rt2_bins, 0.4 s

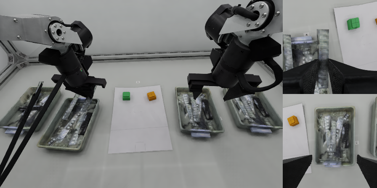R 302 -225 148, 17 -2 -99, -11 -99 0, 87. L 365 163 106, 14 -3 -99, -19 -98 1, 19. Camera 35 -21 456, 69 0 -73, -3 -100 -3

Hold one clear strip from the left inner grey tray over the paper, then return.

0 128 128 128 128 128 128 1 124 90 144 130 140 135 235
